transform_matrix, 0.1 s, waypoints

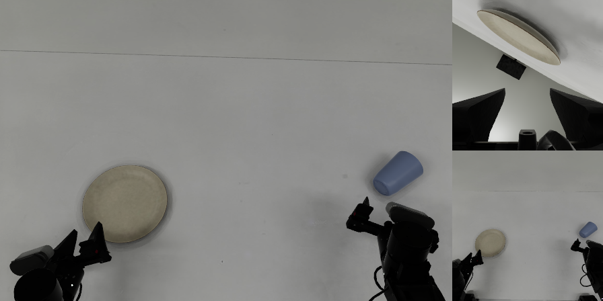R 307 -323 83, 87 -17 -46, 27 95 17, 88. L 238 284 89, 95 -8 -31, -9 87 -49, 64. Camera -34 6 883, 51 1 -86, 3 -100 1
right matrix: -0.408 0.273 0.871 0.307 0.272 0.947 -0.169 -0.323 -0.871 0.169 -0.461 0.083; gripper: 0.088
left matrix: -0.306 -0.088 0.948 0.238 -0.495 0.865 -0.079 0.284 -0.813 -0.494 -0.309 0.089; gripper: 0.064

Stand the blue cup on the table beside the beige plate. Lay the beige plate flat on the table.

right matrix: -0.454 0.353 0.818 0.320 0.339 0.918 -0.208 -0.331 -0.824 0.183 -0.536 0.091
left matrix: -0.366 -0.141 0.920 0.238 -0.568 0.817 -0.101 0.284 -0.737 -0.559 -0.379 0.084; gripper: 0.061
